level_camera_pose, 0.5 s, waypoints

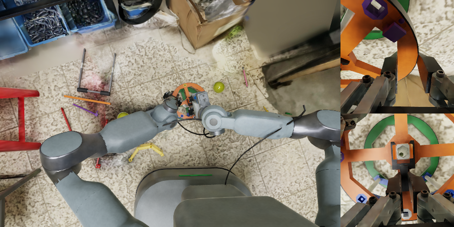R 196 951 80, -6 97 22, 96 0 29, 9. L 112 972 152, 24 86 45, -88 0 47, 23. Camera 1105, 9 100 5, 100 -9 0
R549738270494597522596500529009 L528743288524586545412500547023

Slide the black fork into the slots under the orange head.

R548738272494597522596500529000 L528743288523587544412500547000
